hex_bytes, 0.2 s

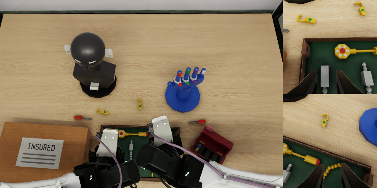R 54 780 209, -19 65 73, 95 -7 30, 22. L -89 815 181, 6 68 74, 100 -2 -6, 25. Camera 871, 1 92 40, 100 -1 0

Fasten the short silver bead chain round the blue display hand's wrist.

7CF7D27FC82F7C17EFC32800800800800800800BBF
